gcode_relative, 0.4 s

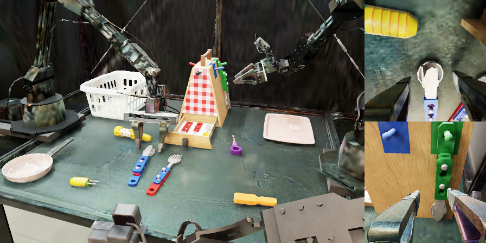R 340 -101 139, -12 94 -33, 99 13 2, 35. L -30 83 22, -21 -4 -98, 19 -98 0, 50. Camera -727 -251 432, 87 29 -40, 32 -95 0

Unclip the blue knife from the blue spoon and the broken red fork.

T1 G91 G1 X-42.2 Y-2.0 Z-4.5 A-4.2 B-5.0 C6.9 S35.5
T2 G91 G1 X-0.3 Y0.0 Z-2.5 A0.0 B0.0 C0.0 S50.5
